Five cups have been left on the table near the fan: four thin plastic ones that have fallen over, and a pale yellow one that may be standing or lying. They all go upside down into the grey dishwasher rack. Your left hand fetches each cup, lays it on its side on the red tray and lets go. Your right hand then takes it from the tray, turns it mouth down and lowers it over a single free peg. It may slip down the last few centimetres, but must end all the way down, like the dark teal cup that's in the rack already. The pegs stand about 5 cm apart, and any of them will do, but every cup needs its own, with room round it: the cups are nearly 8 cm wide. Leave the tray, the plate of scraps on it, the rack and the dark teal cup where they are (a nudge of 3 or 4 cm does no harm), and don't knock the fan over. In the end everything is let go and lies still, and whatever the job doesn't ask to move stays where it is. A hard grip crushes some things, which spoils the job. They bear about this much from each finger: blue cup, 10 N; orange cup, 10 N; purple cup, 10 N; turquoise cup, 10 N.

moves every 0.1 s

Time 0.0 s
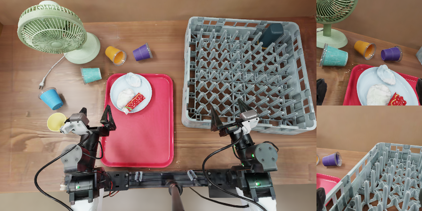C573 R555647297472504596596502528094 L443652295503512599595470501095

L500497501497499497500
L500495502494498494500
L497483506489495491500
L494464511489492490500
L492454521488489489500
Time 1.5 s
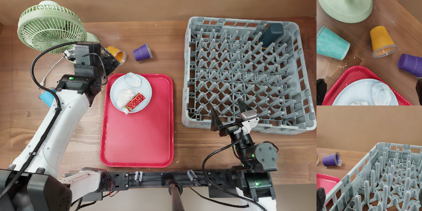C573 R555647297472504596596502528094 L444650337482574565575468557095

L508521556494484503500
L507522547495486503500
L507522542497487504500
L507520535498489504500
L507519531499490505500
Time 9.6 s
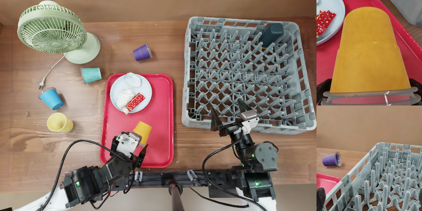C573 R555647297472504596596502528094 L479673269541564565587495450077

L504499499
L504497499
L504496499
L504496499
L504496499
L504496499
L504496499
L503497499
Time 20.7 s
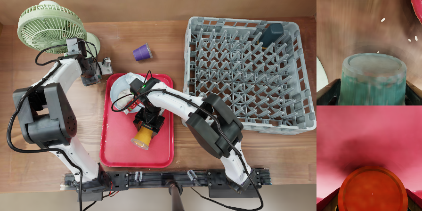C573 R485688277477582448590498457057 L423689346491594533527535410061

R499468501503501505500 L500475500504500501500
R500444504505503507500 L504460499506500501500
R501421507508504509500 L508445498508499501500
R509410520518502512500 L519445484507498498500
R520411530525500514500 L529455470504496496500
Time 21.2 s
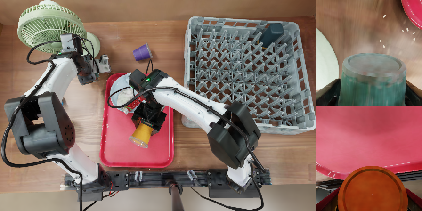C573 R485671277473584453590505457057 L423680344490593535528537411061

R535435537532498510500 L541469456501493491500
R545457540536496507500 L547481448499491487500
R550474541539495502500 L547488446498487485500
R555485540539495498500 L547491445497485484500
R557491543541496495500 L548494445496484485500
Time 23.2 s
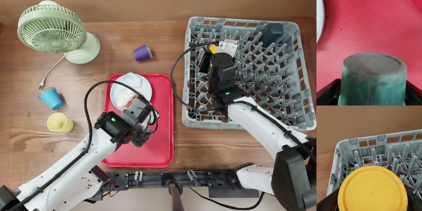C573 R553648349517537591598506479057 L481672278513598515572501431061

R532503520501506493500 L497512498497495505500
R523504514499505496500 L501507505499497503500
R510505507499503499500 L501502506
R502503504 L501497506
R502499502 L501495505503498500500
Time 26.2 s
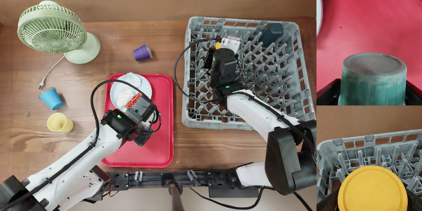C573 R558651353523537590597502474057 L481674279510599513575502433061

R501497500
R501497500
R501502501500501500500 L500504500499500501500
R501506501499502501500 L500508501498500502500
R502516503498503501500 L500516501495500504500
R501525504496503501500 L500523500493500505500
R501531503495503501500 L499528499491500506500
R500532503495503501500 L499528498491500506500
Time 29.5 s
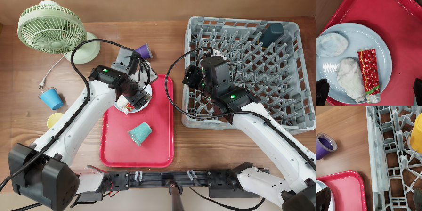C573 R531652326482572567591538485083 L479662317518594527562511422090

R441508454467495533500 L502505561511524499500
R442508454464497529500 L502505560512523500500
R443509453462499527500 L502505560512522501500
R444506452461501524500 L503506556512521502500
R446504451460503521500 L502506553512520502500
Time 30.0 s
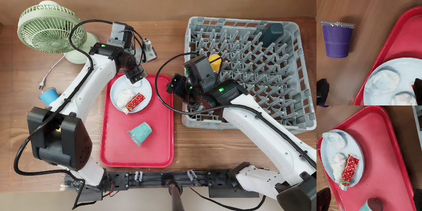C573 R512655309459586530579550464083 L478661344524588541544528415090

R448503451458504517500 L502508547509517503500
R450503451457505514500 L502508544508515503500
R452503454459506510500 L502511537504512502500
R455503455460507507500 L502514531501510502500
R458507456464507504500 L501517524499508501500
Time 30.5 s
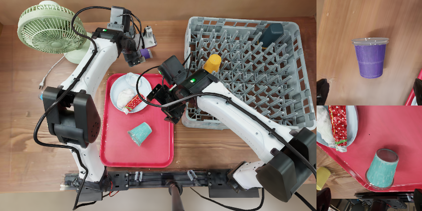C573 R495658293451587489571532438083 L477662362525585547532538413090

R460511457467506502500 L502519519498507500500
R465517461473504500500 L502522510496506500500
R471522467478502498500 L502524504495505499500
R482523476485500498500 L503522501495504499500
R490523483490497498500 L503519501497504499500
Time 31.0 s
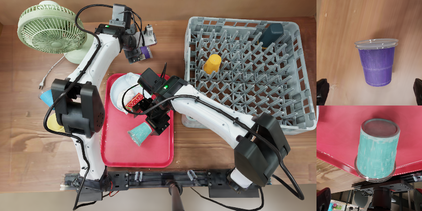C573 R484667282454583469570513430083 L477667367525586545529538412090

R496517491493499498500 L503515500497503498500
R497514495495500498500 L502512499497503498500
R497508495496500499500 L503512499497503498500
R498504495496500499500 L503512499498503498500
R498502494497500500500 L502512499497503498500
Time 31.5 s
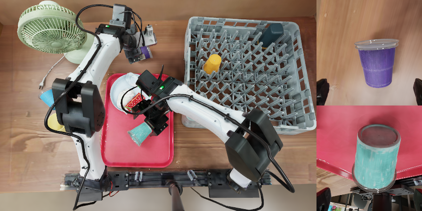C573 R483671282456584468570509429083 L477667367525586545528538412090

R498502494497500500500 L502512498497503498500
R499502494497500500500 L502512498497503499500
R499502494497499500500 L502513498497503499500
R499502494497499500500 L502513498497503499500
R499502494497499500500 L502513498497503499500
R499502494497499500500 L502513498497503499500
R499502494497499500500 L502513498497503498500
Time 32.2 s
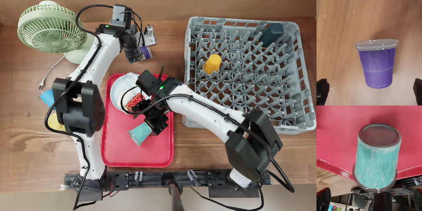C573 R483671282456584468570509429083 L477668367526586544528537411090

R499502494497499500500 L502511498497502498500
R499501494497499500500 L501506498
R499501495 L502503498
R499500496 L502503498
R499499497 L501503498
R500499497 L501503498
R500499497 L501503498
R499499497 L501503498
R500499497 L501503498
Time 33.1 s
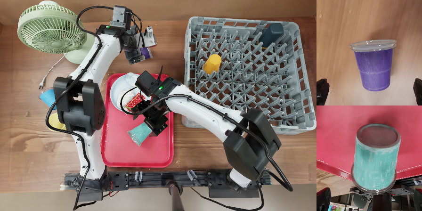C573 R483672281456583467570508429083 L477669367527586543527536411090

R500499497 L501503499
R500499497 L500503499
R500499497 L500503499
R500499497 L500503499
R499499498 L500503499
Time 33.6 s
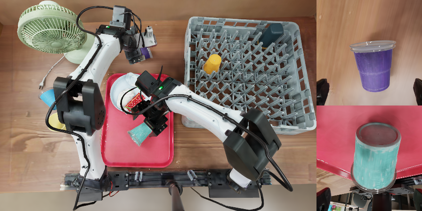C573 R483671281456583466570508429083 L478669367528586543527536411090

L500503499
L500503499
L500502499
hold
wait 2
R500507500499500499500 L500509503499499500495
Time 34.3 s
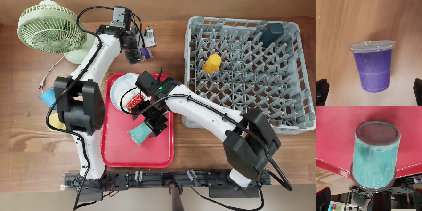C573 R483671281456583465570508429083 L478670367528586542527535410090

R500513500498500498500 L501517506499498499495
R500524499496500496500 L502528511
R500530500495500494500 L503534515500497499500
R500533500495500494500 L503538514499497499500
R500532500496500495500 L503538512499496498500
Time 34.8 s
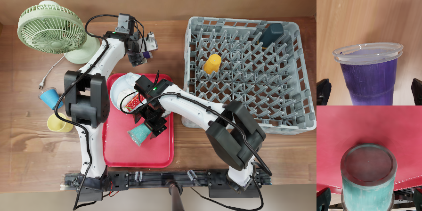C573 R483681280462583459571498429083 L479682371528587541527534410086

R500524501498500497500 L502527511500497498500
R500518500499500498500 L502517508501497499500
R501510501500500499483 L501507506502499499486
R501505501500500499483 L501500504502500500486
R501503501500501500481 L500500502501500500482
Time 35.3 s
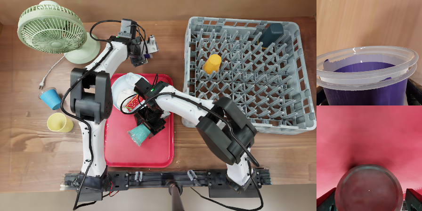C573 R483688280465583457571494429064 L479690373528586542529534411069

R501502501500501500488 L500500501501499500488
R501502501500501500494 L500500501501499500494
R501502501
R501502501
R501502501
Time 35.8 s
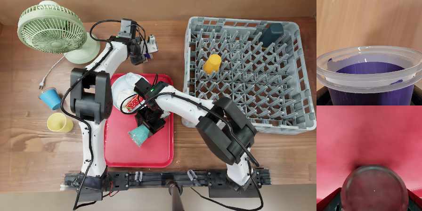C573 R483688280465583457571494429057 L479690374528586543529535411063

R501486501502501502500 L499487499501499500500
R501471501503502503500 L499473499502499499500
R503446503505504505500 L501457497503497499500
R504424506507505507500 L503440498506496498500
R513412518515504510500 L505433484505493497500
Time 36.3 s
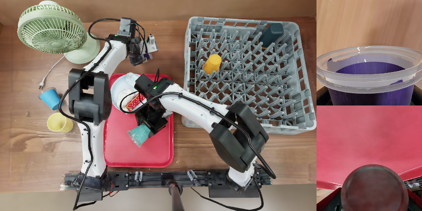C573 R484674279462583459569497428057 L479686372528587542531533411063

R524413528522501511500 L506433471503490497500
R543434535529499507500 L508443455501486495500
R554455539536497504500 L510454448500482493500
R560471538541495499500 L508466444499478491500
R565483537542495494500 L505472444498476490500
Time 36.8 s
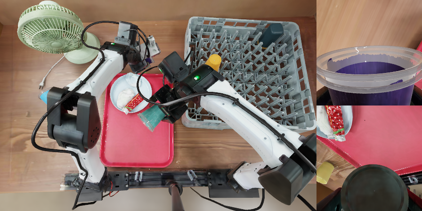C573 R499650291451587492567532433057 L481670352527585545548529417063

R566489539543495490500 L504478442498474489500
R568493540542496487500 L504483440498473488500
R570496540541497482500 L503487439498472487500
R572498539540499479500 L503489439498472487500
R573500538539501475500 L502490441498472486500
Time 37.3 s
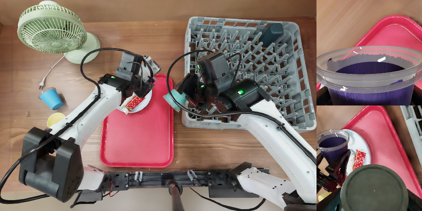C573 R520645308458582538572556459057 L484668326525584547573516433063

R574501537536503472500 L501491443499472486500
R575501536533506468500 L500492447499473486500
R576501535531508466500 L500494451500473486500
R577505534526511463500 L498496456500475488500
R578509533522513462500 L496498458499477489500
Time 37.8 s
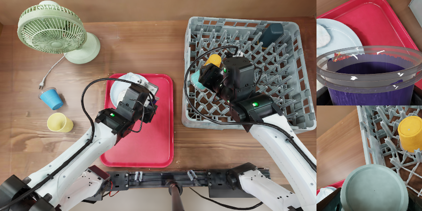C573 R542643324482566573584549477057 L487668305526582551588502452063

R578509531518516461500 L495498463499479491500
R577510528514519460500 L495500465500482493500
R576511525510520462500 L495502469500484495500
R575509523507522464500 L494504471500486497500
R571505522504520470500 L493510478499488500500
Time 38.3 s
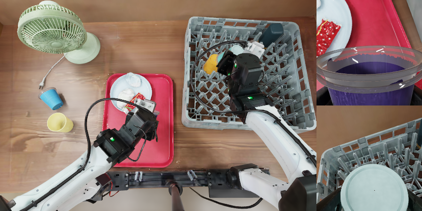C573 R568642343523539589593519468057 L488670288524582552594493468063

R566501523502518476500 L493515482498490503500
R555507518499514483500 L492516490498491504500
R544510517498510488500 L492514495499493504500
R530512509497508493500 L496506503500495502500
R522514503495508496500 L502498509501497501500
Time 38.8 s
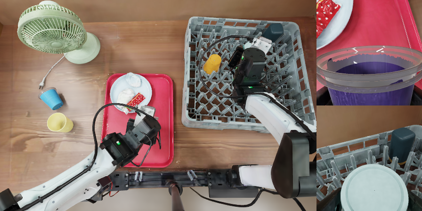C573 R583651351539537585590503457057 L487676284518585549596494474063

R510507500498506498500 L502495509502498500500
R505501501501506499500 L504491508503498499500
R505496500502505499500 L504486509504498497500
R506494500502505499500 L504487509504498498500
R505491500503504499500 L504487508504498498500
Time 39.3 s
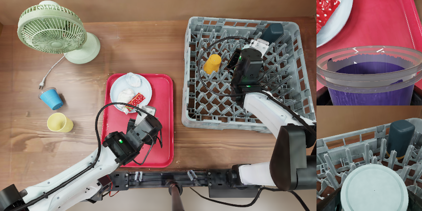C573 R584654351540539583590501456057 L487677285517586548597495474063

R505491500503504499500 L504487508504499498500
R505491500503504499500 L504487508504499498500
R505491500503504499500 L504487508504499498500
R505491500503504499500 L504487508504498498500
R505491500503504499500 L504487508504498498500
R504492500502504500500 L504487508504499498500
R503494500502503500500 L503487507504499498500
R501496499 L503487507504499498500
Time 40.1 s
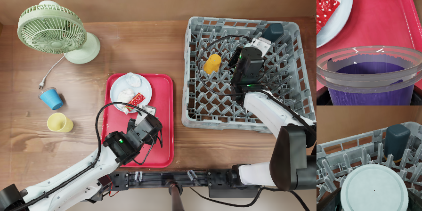C573 R585652351543537582588502453057 L487677285517586548597495475063

R501499498 L503488507504498498500
L503487507504498498500
L503488507504499498500
L503487507504499498500
L503487507504499498500
L503487507504498498500
L503488507504498498500
L503488507504498498500
L503487507504499498500
L503488507504499498500
L503488507504499498500
L503487507504498498500
L503488507504498498500
L503487507504499498500
R500504500499500500500 L502490509504497498500
R500509500498500500500 L501492511504495499500
R500518501496501501500 L501498512503494500500
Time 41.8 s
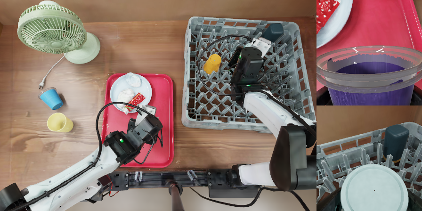C573 R585652351544537582588502452057 L487677285517586548597495475063

R500527501495502501500 L501503513502494502500
R499537502493503502500 L502506513502494502500
R499542501492503502500 L502507513502494503500
R499539500492502501500 L501505512502494502500
R500534500493502501500 L501503511503495502500
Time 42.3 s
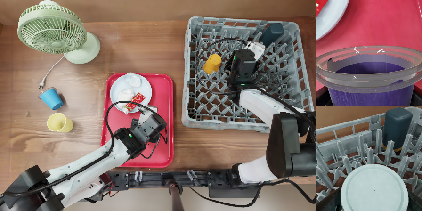C573 R585662352546542578586501449057 L488685286511589544598499479063

R500528499494501501500 L502498511504496501500
R500524499494500500500 L502497511504497501500
R500517499496500500500 L502496507503499500500
R500515499496500500500 L503496504502501500500
R500514499496500500511 L503494504502501500524
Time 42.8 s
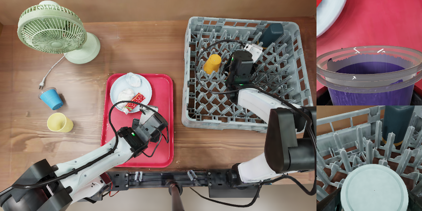C573 R585665352546544577586500449059 L488687287509590543598500480068

R500514499496500500511 L503494504502501500524
R500514499497500500506 L503494505502500500513
R500514499496500500500 L503494505
R500514499496500500500 L503493505
R500514499496500500500 L503492505
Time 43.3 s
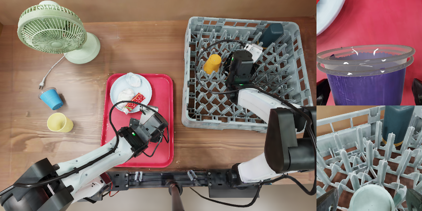C573 R585665352546544577586500449068 L488687286509590543598500480086

R499496499499498499500 L501486502503501498500
R498478499501495498500 L500479499504502496500
R484470484498491494500 L500463500507503494500
R471464470495488490500 L500451502510503492500
R454477461487479482516 L491447506509501494500
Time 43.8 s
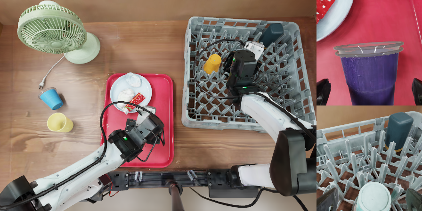C573 R579654346541543580590496456072 L486679284513588545598496478086

R448492458480474475516 L484444512508500495500
R450504461476469471507 L469448518506495497500
R454507466477466469500 L457455520504492499500
R457503471480465468500 L448468520501489502500
R456501473481463468500 L446477520498488504500
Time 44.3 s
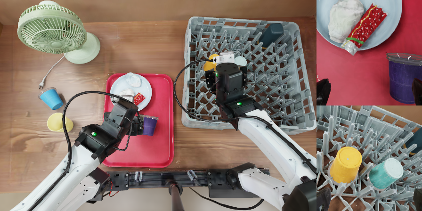C573 R559652331525553581591458500083 L468666290506589546600496495086

R455499474483462468500 L444485520496487504500
R454495476486462468500 L443489521495487503500
R455492478488462468500 L442491520495487502500
R456490478489462468500 L442491520495487502500
R458494478489462467500 L442490520495487501500
